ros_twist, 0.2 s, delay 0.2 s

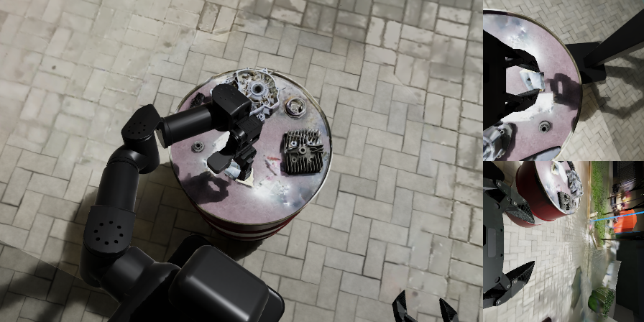R 379 -436 209, 75 33 -58, 40 -92 0, 95. L 374 188 66, -28 0 -96, 17 98 -5, 47. Camera 140 -14 1320, 21 16 -96, 59 -81 0

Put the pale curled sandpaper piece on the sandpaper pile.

right_twist: {linear: {x: 0.000, y: 0.000, z: 0.000}, angular: {x: 0.00, y: 0.00, z: 0.00}}
right_gripper: {position: 0.095}
left_twist: {linear: {x: 0.006, y: 0.004, z: 0.004}, angular: {x: 0.03, y: -0.01, z: -0.01}}
left_gripper: {position: 0.001}
